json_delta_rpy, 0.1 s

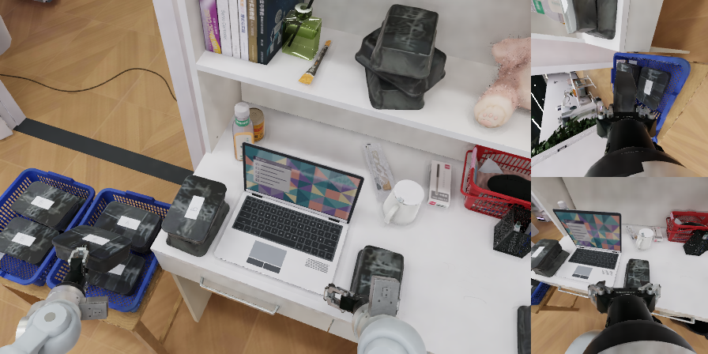R 439 -155 136, 61 11 -79, 14 -99 -4, 102. L 390 501 21, 73 38 -57, -59 -5 -80, 49. Camera 87 -55 1003, 55 16 -82, 27 -96 0

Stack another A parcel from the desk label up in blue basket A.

{"right": {"position": {"x": -0.1, "y": -8.2, "z": -6.2}, "rotation": {"roll": -0.4, "pitch": 1.8, "yaw": -1.4}}, "left": {"position": {"x": -3.4, "y": 1.5, "z": -12.6}, "rotation": {"roll": 1.9, "pitch": 1.0, "yaw": 0.7}, "grip": 0.06}}
